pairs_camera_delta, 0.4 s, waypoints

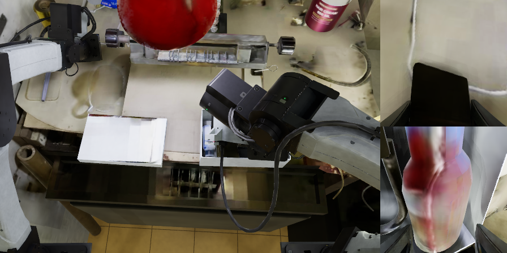R 152 4 588, 27 -2 96, 2 -100 -2, 56. L -286 -222 851, -7 -30 95, 100 -6 6, 50. Camera 705, 1 -40 -91

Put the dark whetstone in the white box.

R: position x=-15 y=+0 z=-43 rotation rx=+10.2 ry=-0.3 rz=-0.7 grip=+1 | L: position x=+23 y=-17 z=-45 rotation rx=-0.4 ry=+7.8 rz=+3.6 grip=-10
